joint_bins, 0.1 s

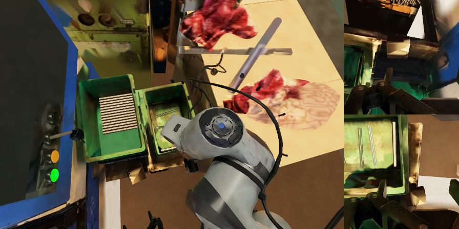R joints -3 -40 -36 -153 -23 117 -51, 272 -441 258, 3 2 -100, -47 88 1, 88. L joints -102 4 58 -161 13 203 -14, 352 -178 163, 42 -48 -77, 73 68 -2, 88. Camera 347 -365 857, -1 -30 -95, -96 -28 10

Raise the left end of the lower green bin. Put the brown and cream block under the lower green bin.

128 131 126 127 127 131 126 254 141 135 113 135 132 130 122 255
